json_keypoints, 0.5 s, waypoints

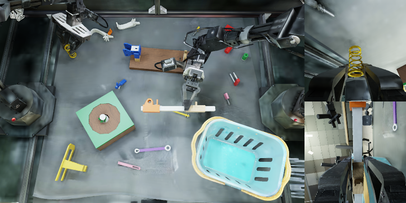R -24 -92 141, -94 30 -15, 14 -5 -99, 18. L 219 328 69, -43 28 -86, -58 -81 2, 24. Camera -248 -5 862, 32 2 -95, 2 -100 -2
{"right": {"points": [89.2, -128.3, 158.6, -26.5, -91.1, 159.8, -21.2, -93.0, 122.0]}, "left": {"points": [270.5, 293.8, 172.0, 206.3, 309.9, 69.5, 231.8, 345.5, 68.5]}}

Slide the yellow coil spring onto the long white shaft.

{"right": {"points": [58.7, -135.6, 206.3, -38.9, -89.1, 153.3, -29.2, -92.6, 136.2]}, "left": {"points": [247.5, 263.7, 181.2, 178.7, 270.3, 82.6, 192.5, 283.2, 75.9]}}
